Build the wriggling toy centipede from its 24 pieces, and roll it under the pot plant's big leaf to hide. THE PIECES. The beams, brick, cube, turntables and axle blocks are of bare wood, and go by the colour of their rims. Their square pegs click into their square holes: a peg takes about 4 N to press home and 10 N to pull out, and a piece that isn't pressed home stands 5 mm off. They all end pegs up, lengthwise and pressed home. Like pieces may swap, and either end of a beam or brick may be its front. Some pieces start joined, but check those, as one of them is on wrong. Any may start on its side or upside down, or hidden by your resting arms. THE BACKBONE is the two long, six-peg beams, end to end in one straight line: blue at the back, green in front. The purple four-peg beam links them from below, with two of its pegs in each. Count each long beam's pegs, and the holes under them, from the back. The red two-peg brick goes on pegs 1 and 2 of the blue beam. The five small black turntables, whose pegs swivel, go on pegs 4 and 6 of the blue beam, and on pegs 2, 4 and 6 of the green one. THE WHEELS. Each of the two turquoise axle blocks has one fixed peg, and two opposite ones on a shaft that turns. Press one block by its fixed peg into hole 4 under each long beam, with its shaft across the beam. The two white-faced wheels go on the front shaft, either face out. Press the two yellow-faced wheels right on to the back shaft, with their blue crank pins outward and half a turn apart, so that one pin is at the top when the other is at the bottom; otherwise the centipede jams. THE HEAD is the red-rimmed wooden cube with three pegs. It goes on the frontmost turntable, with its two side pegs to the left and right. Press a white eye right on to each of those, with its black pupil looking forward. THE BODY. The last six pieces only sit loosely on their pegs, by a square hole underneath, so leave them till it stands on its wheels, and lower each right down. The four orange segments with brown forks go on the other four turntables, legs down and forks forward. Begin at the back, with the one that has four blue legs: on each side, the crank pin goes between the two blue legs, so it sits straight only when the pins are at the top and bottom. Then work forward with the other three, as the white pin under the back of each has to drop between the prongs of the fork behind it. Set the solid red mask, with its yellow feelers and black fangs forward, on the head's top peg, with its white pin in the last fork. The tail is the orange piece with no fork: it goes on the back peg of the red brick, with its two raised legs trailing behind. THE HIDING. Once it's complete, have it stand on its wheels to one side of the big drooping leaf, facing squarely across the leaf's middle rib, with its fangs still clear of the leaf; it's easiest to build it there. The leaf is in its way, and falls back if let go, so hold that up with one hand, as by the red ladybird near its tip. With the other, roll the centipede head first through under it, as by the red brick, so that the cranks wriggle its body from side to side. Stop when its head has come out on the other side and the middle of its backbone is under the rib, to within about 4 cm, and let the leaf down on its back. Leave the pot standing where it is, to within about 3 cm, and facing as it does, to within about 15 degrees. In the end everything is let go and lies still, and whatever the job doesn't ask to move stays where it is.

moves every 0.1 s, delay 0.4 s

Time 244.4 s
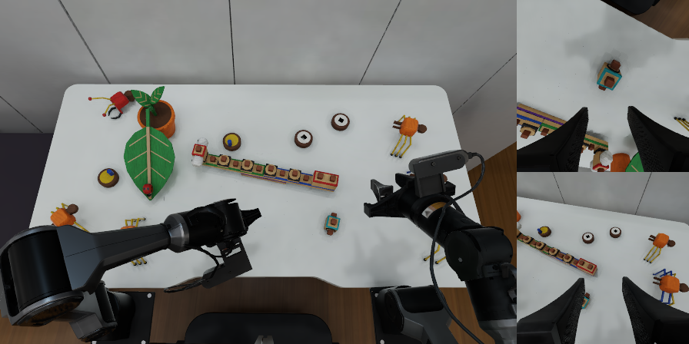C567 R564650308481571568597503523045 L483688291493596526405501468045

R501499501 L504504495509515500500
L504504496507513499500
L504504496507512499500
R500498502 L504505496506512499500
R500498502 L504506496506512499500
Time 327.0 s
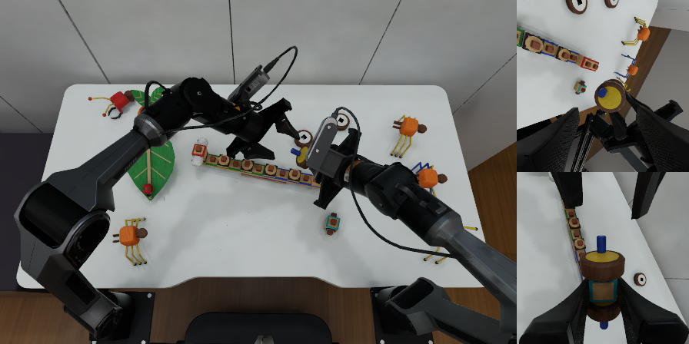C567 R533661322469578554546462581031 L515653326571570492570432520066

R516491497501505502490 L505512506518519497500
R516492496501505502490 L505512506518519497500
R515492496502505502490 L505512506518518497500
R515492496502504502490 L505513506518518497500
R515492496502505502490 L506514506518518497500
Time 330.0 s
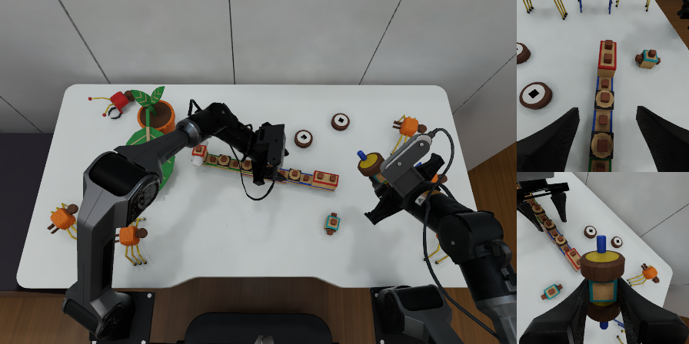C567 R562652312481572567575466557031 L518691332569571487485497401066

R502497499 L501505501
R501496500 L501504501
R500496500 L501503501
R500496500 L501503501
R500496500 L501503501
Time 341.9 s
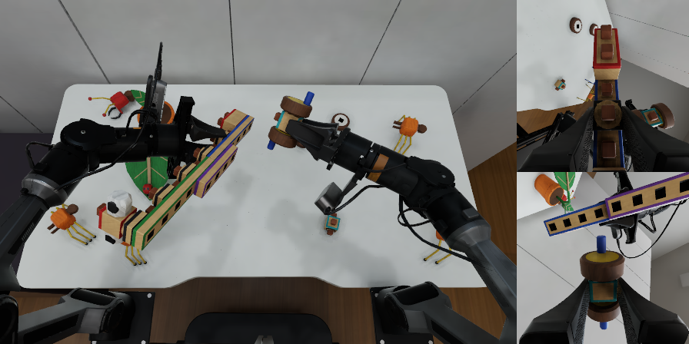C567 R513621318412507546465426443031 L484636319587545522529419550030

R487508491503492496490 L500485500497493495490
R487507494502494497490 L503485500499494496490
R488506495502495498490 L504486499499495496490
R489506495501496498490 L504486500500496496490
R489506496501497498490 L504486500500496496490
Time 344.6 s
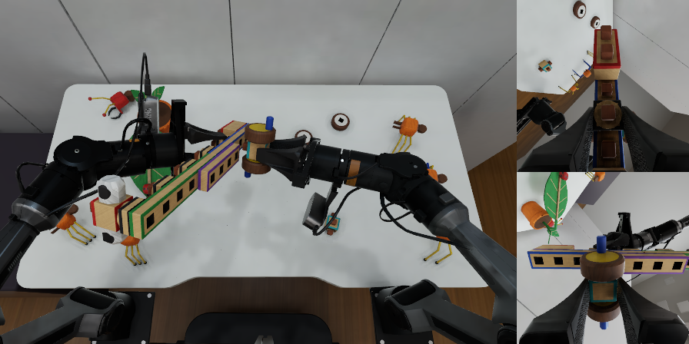C567 R502626311404512527472433431031 L486630315588539528512426566030

L501497500
L501498500
L500498500
L500498500
L500498500
L500498500
R497502500 L500498500
R495504501 L500498500
R495503501
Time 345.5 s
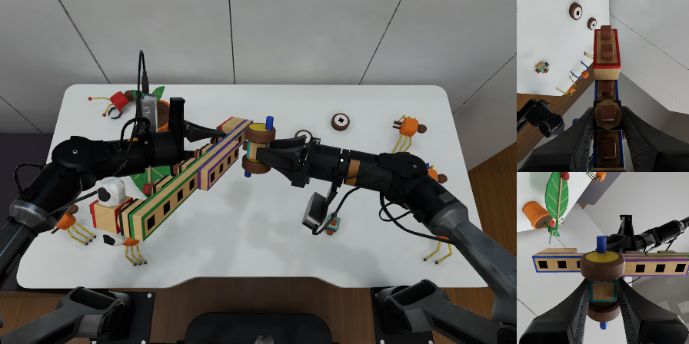C567 R502626311405513527472433431031 L486630315587539529511425566030

R495503502498500500490
R494503502
R495501502
R497499502
R498496502
R499496501
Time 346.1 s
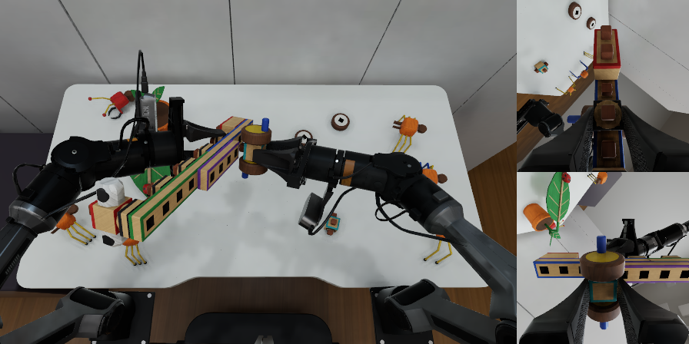C567 R500629311405514526471433431031 L486629315587538530511425566030

R499496501
R500495501
R500496501
R500496501
R500496501
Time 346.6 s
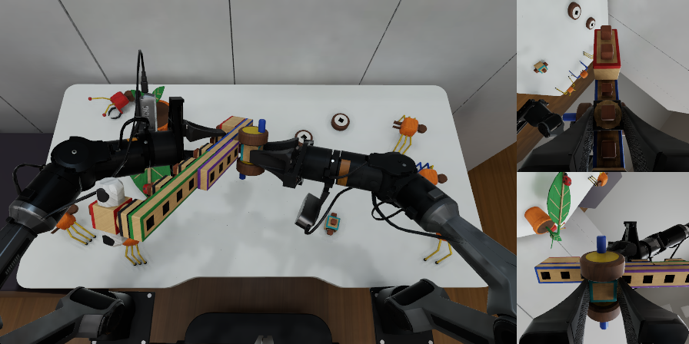C567 R500629311405515526471433432031 L486629316587538530511425565030

R500496501
R500496501
R500496501
R500497500
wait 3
R498498500
R497497501
R497498501
R498499501
hold
hold
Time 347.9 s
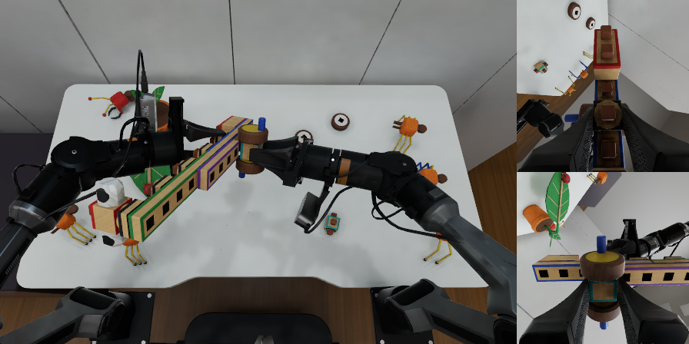C567 R499628312404514526471433431031 L486629316587538530511425565030

hold
hold
hold
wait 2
R499501500
R498501501
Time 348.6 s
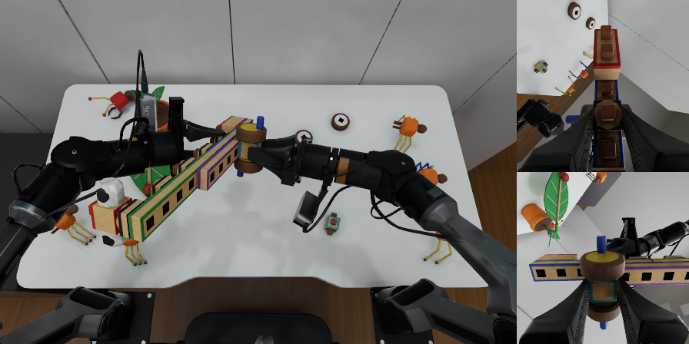C567 R499628312405514526471433432031 L486629316587538530511425565030

R498500501
R498500501
R498500501
R498500500
R497500501
R497500501
R497501501
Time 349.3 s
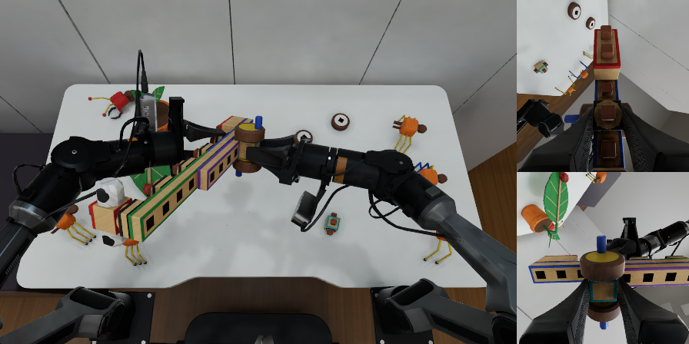C567 R498628312405514526471432432031 L486629316587538530511425565030

R498501500
R498501500
hold
hold
hold
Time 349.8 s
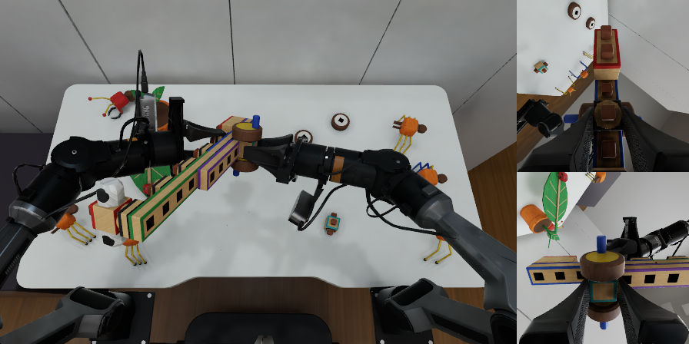C567 R497628312405514526472432433031 L486629316587538530511425565030

hold
R497501499501499499490 L504498495499503499490
R495503499500498499490 L507497491499505498490
R494503499 L509495488499505498490
R493504498 L512494485498507497490
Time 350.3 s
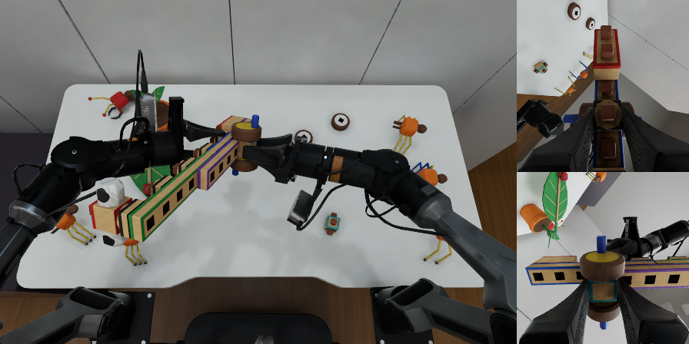C567 R497628313405514527471432432031 L486629316587538530510425565030

R492505497499498499490 L514493482498508497490
R493506497 L514492480497509496490
R493505497 L514492480497509496490
R493505497498498499490 L514492480497509496490
R495504498 L511494485498507497490
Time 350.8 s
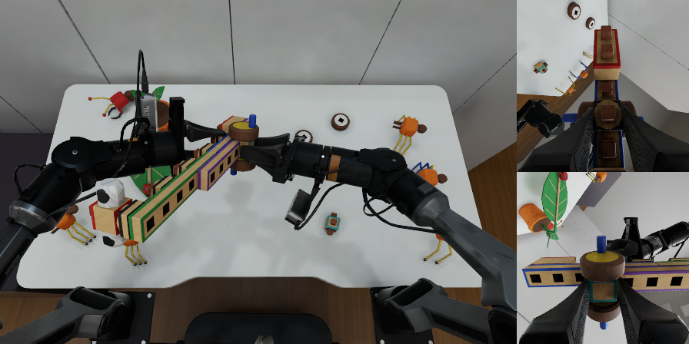C567 R496628313404514526471433432031 L486629316587538530511425565030

R496503498499498500490 L509496488498505498490
R497502498 L507497491498504498490
R498502498 L507497492498504498490
R498502498499499500490 L505497494498503499490
R499501498 L504498496498502499490
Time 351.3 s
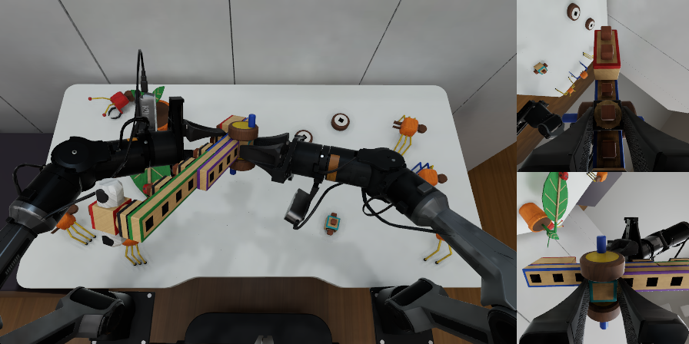C567 R495628313405514526471433431031 L486629316587538531511424565030

R500501499 L502499498499501499490
R500500499500500500490 L500500500499500500490
L500500501
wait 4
R500500499500500500516
R500500499500500500516
R500500499500500500514
R502501500
R502502501 L500498500
R502502501 L500497500
R502502501 L500498501
R502502501 L500498501
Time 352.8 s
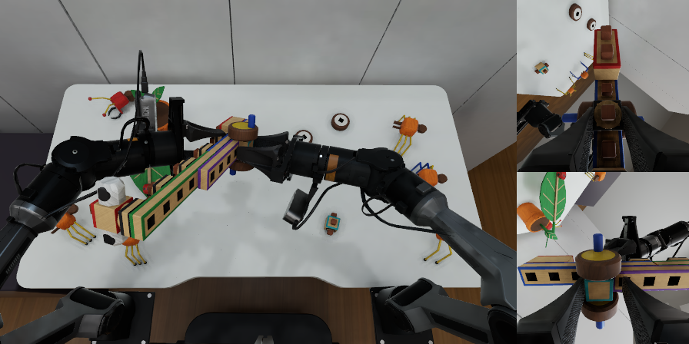C567 R495628313404513526472433432045 L486630316587539530511426566030

R502502501 L500498501
R502502500 L500498500
R501502500
R501502500
R501502500
R501502499
R501502499
R501502499
R501502499
R501502499
hold
R501502500
R501502500
R501502500
R500502500
R501502500
hold
R500502500
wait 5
R509500497 L500500501
R518499495 L499500501
R518498495496502499500 L499501501
R513497497493505499500 L499501501
R507497500492509499500 L499502501
R504497504492513499500 L499502501
R503499505493515499500 L499502501
R503500505493516499500 L499503501
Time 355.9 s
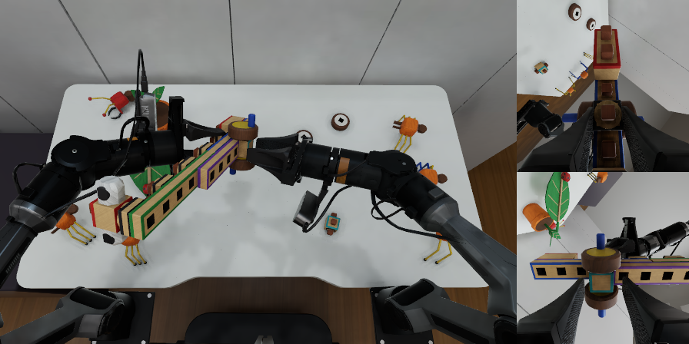C567 R500627311405515527470432433045 L486630316587539530511425566030

R505503505493516499500 L499505506504500507490
R506504505493516500500 L498508511508500514490
R508507504493516499500 L498513515512500518490
R509510503492516499500 L497518517514500520490
R511514501491516498500 L497522517514501520490
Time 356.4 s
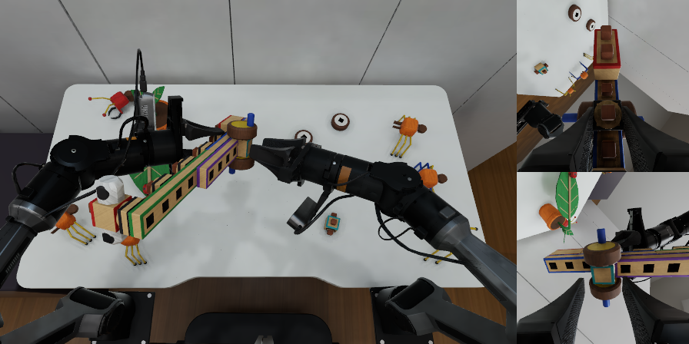C567 R501627312412520543456429445045 L485629316587539530511425565030

R512517499491515497500 L497523516515502520490
R513521498491514496500 L498523516516503520490
R513523497492513494500 L498523516518503519490
R514526495491513492500 L498522516518504519490
R515528494490512491500 L497522516518505519490
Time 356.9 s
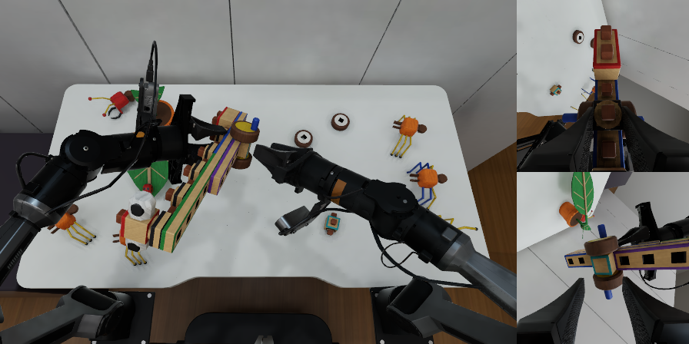C567 R505631313423528558445425463045 L485634320577554535532420551030

R517531491489511490500 L498524515518506519490
R516533489490510490500 L498526514518506520490
R516533488491509489500 L499526514518507519490
R517533488491509490500 L499525514518507519490
R518533488491509489500 L500524514519508519490
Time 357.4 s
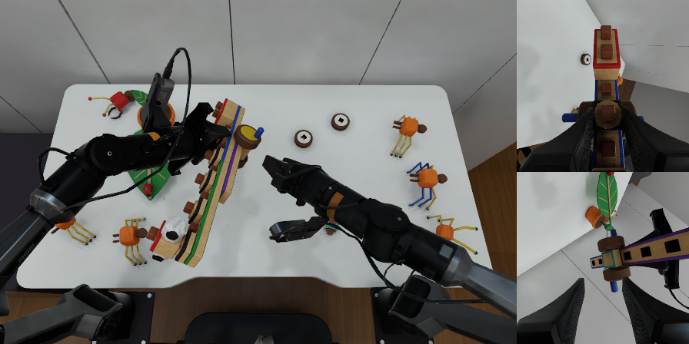C567 R510642310437542566432429482045 L485641324566562542554422530030

R519533487491509489500 L502523513519509518490
R519533487492508488500 L503523513519510518490
R520535486492508487500 L504522512519510518490
R520535486492508486500 L505522512519510518490
R521535486493508486500 L506522511520511517490
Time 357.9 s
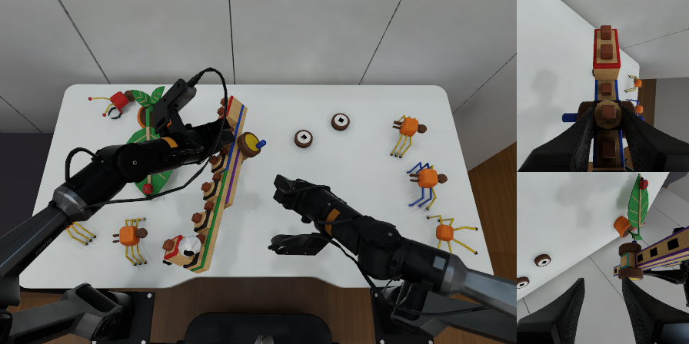C567 R517654305452558566421439496045 L485650327557567548573433508030

R522534486494508486500 L508522510520512517490
R523533487494508485500 L509521509520513517490
R524532488495508485500 L511522508520514516490
R525531488496508484500 L512522508520515515490
R526530489498508484500 L515523506520515514490
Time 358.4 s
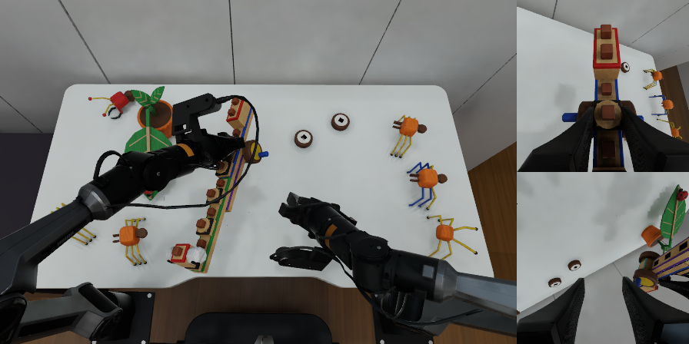C567 R525667299469570564412454508045 L488659330550569553585450484030

R526528490499507484500 L517524504521516514490
R527527492500507484500 L519526502521517513490
R527526493501507484500 L520527500521518513490
R525524495503507485500 L521529498519518512490
R523521497504506487500 L521528496518517510490
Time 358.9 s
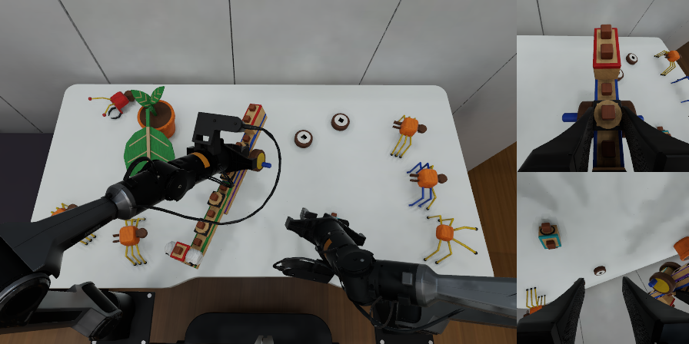C567 R535678295490577563406473518045 L492669332547567557588472461030

R519517499504505489500 L519524495516516508490
R515514501504503491500 L515519496513513505490
R512512502504502492500 L512515496511510503490
R510510502504501493500 L509512497509508502490
R508508502504501494500 L508509496508508501490
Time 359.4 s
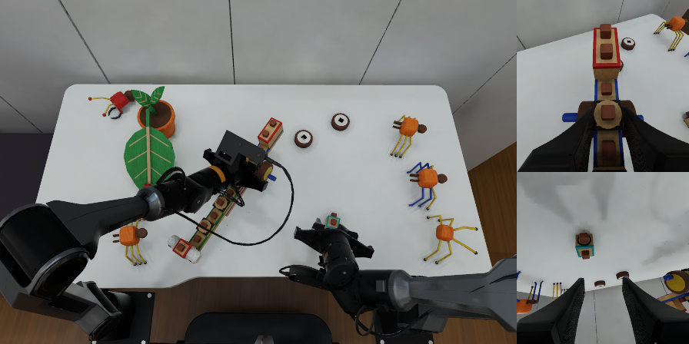C567 R544688292509576564404489526045 L499683331548565559581493441030

R507507502503501495500 L507507497507507501490
R507506502503501495500 L507506497507507500490
R506505502503500495500 L506506497506506500490
R506505501502500495500 L506506496506506500490
R506505501502500496500 L506505496506506500490
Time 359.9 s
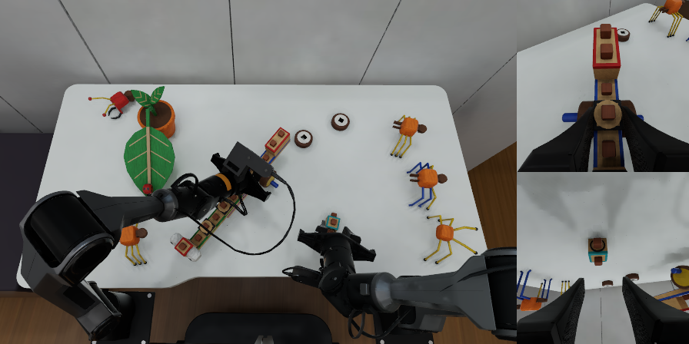C567 R547692292516573566404494529045 L501689330550563559576499435030

R505503501502500497500 L505502496506505500490
R503502501502499497500 L505500496505505500490
R502501501501499497500 L505498496505505500490
R502501501501499497500 L505498497505505500490
R501500501 L504498497505504500490
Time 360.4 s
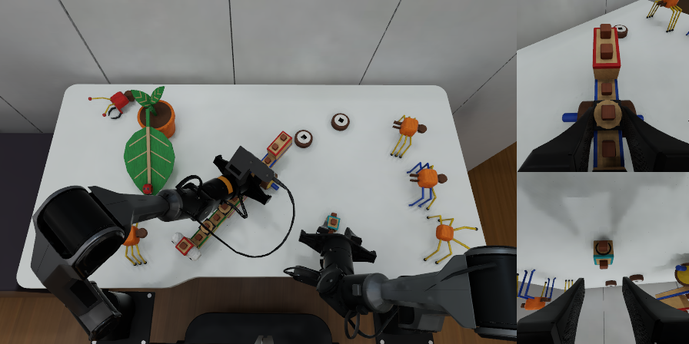C567 R549694292519572567405497530045 L502692330551563559575501434030

R502500501 L504498497505504500490
L504497497505505500490
L504497497505504500490
L504497497505504499490
L504497498505504499490
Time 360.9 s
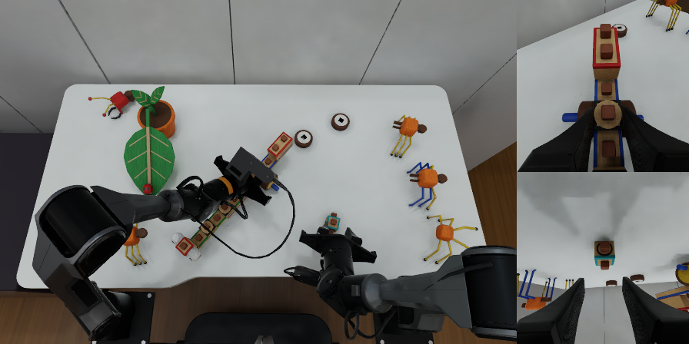C567 R549694292519572567405497530045 L502692330551563559575501433030

L504497498505504499490
L503498497505504500490
L503498497504504500490
L503498497505504500490
L503498497505504500490
L503498497505504500490
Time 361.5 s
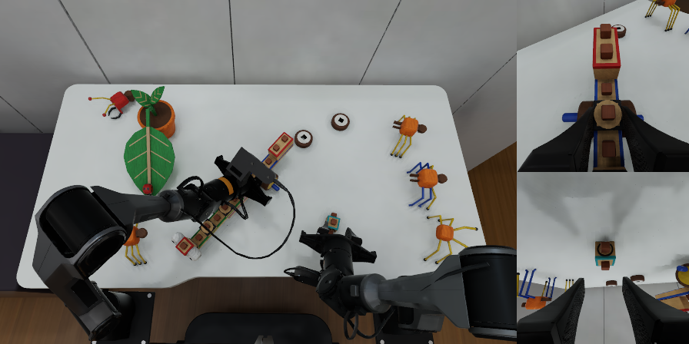C567 R549694292520571567405498530045 L502692330552562559574501433030

L503498497504504500490
L503498497504504500490
L503498497504504499490
L503498497504504499490
L503498497504504499490
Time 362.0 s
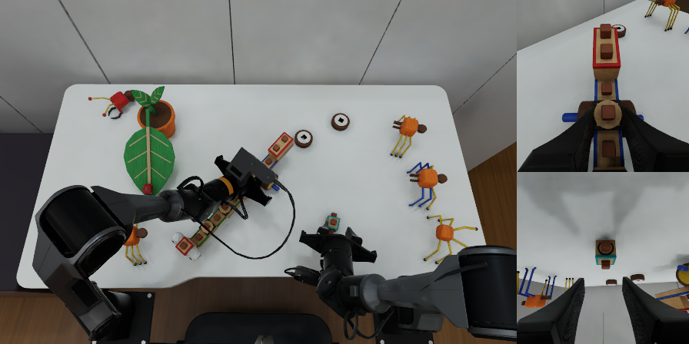C567 R550694293520571568404499530045 L502692330552562559574502433030

L503498498505504500490
L503498498505504500490
L503498498505504500490
L503498498505504500490
L504501498504504500490
L504504498504504501490
L504506498503505501490
L505503499504505500490
L505501500504504499490
L505499501505504499490
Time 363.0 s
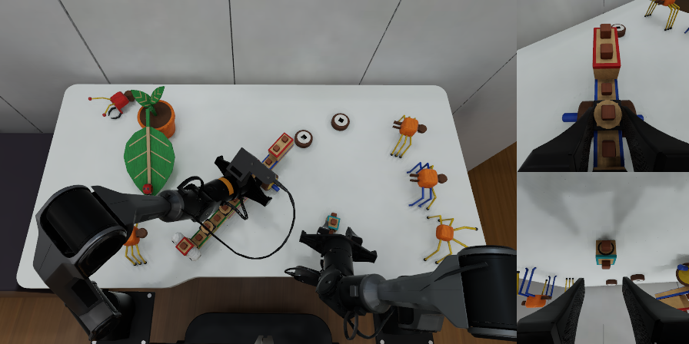C567 R550694293520571568404499530045 L502693330551563558574502433030

L505498501505504498490
L505499501505504499490
L504499501505503499490
L504498500504503499490
L503499499504504499490
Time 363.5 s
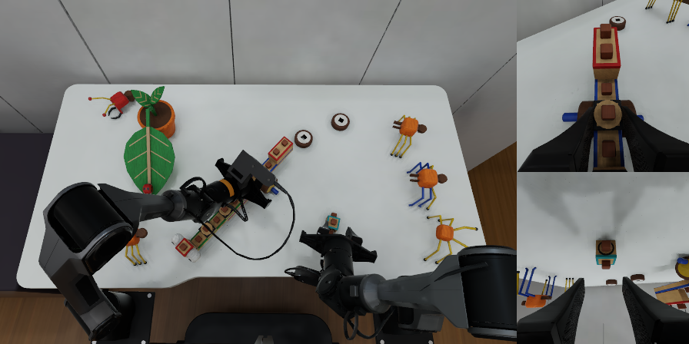C567 R550694293520571568404499530045 L502695329551564557574502432030

L503499499504504499490
L503499499504504499490
L503499499504503500490
L503499499504503500490
L503499499504504500490
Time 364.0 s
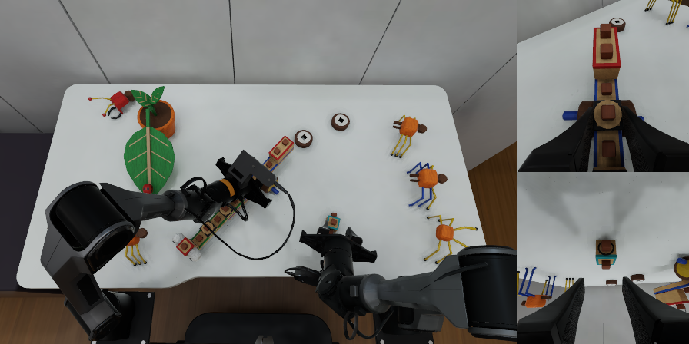C567 R550694293520571568404499530045 L503695330552563558573502432030

L503499499504504500490
L503499499504503500490
L503499499504503500490
L503498499504504500490
L503499498504504500490
